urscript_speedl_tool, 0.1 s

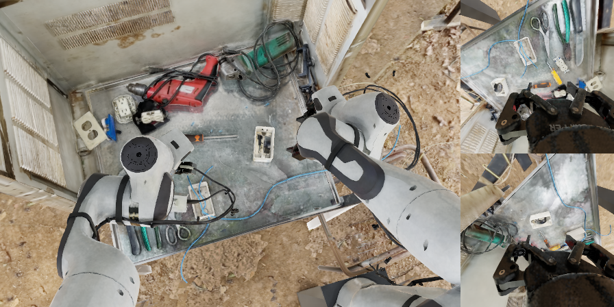R 177 1051 367, -40 91 14, -33 0 -94, 88. L -159 1052 274, 2 98 18, -100 0 8, 88. Camera 1255, 0 96 29, 100 0 0

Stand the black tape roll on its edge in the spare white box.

speedl(in_tool([0.007, -0.002, 0.003, 0.00, 0.00, 0.00]), a=5) # right
rq_move(1) # right
speedl(in_tool([0.000, 0.000, 0.000, 0.00, 0.00, 0.00]), a=5) # left
rq_move(0) # left
